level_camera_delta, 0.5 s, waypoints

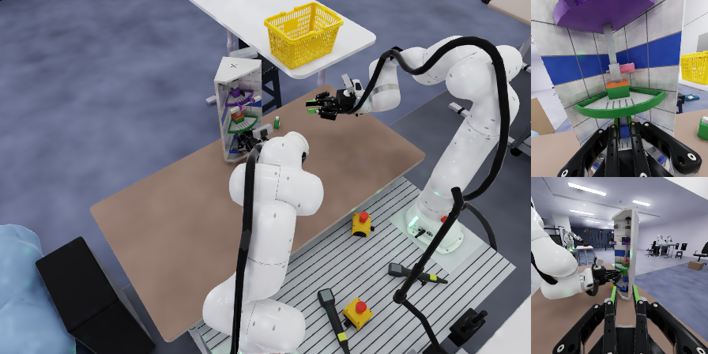R 169 973 1129, -99 -2 -15, -15 -8 99, 35. L -98 1055 1085, -59 -1 80, 80 0 59, 18. Camera 1171, 0 78 63, 100 0 0

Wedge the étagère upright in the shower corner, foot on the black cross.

R500500500500500500501 L501499500500500500512
